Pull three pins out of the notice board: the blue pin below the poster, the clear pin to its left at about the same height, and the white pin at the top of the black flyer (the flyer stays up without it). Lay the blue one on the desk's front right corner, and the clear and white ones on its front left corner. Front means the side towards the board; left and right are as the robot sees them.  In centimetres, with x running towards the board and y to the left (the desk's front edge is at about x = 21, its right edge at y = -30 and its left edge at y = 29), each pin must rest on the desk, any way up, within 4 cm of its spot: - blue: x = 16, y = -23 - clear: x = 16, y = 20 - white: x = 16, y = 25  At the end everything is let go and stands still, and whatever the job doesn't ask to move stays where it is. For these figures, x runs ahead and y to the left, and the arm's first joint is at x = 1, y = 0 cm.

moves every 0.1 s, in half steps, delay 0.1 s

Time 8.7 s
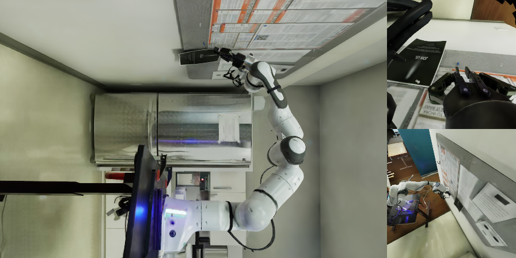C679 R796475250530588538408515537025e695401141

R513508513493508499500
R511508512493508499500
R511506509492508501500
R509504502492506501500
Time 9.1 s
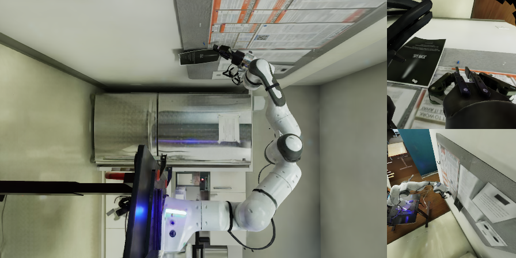C679 R797476253530588538408515537025e697404143

R510502497493506499500
R508500493493506499500
R505502491493506499500
R505502491493506499500
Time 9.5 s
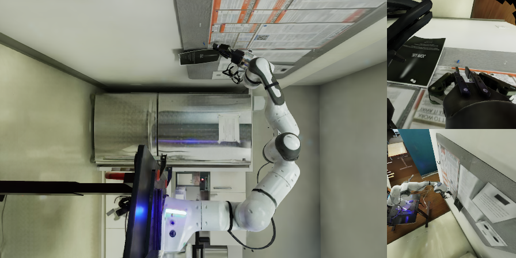C679 R797477254530588538408515537025e697405144

R503502490493506499500
R503500492493506499500
R501500496496504499500
hold
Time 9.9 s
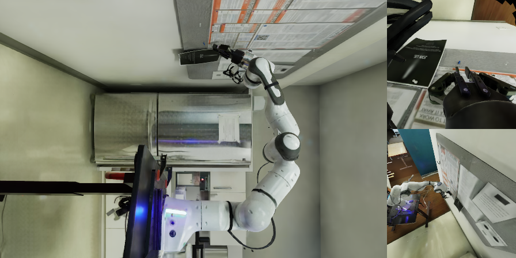C679 R798477253531589535409516539025e697406144

hold
hold
hold
hold
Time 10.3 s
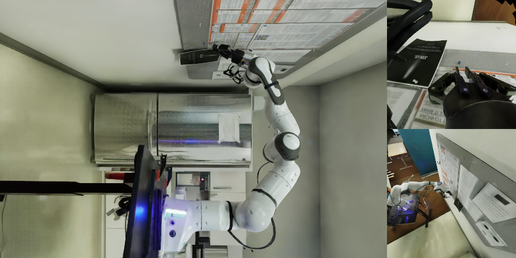C679 R798477253531589534410517539025e697406144

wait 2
R505522507
R510540510
R513552513
R513542513
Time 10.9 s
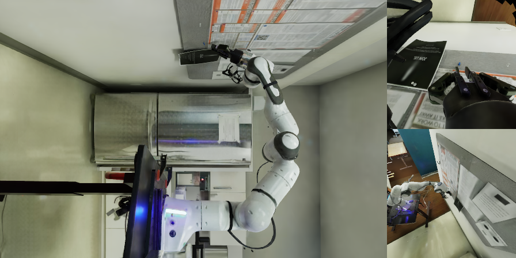C679 R798480253531589533410516539025e697407145

R516534515
R516524515
R516520515
R514520514
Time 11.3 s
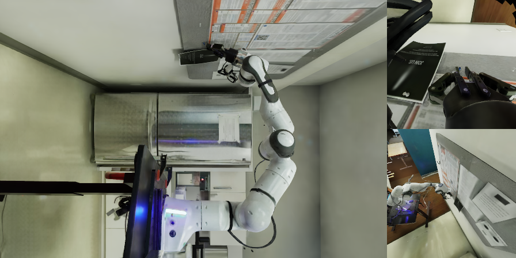C679 R799486254530590533409516539025e699411147

R514518514
R514516514
R514516514
R514516514
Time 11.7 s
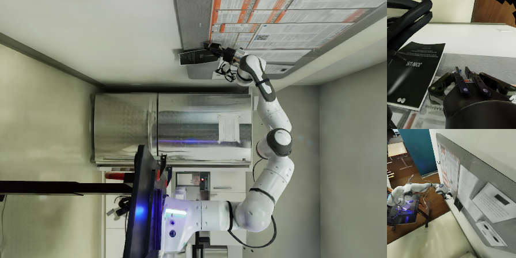C679 R799489254529590532409515539025e700414148

R513510513
R513504510504500495500
R511498509
R509496507
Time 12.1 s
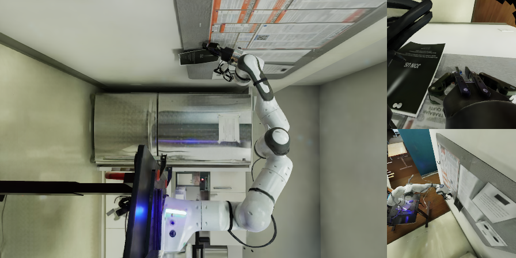C679 R800491255530590532409516539025e700416148

R507496508
R507498508
R505500507
R505500504
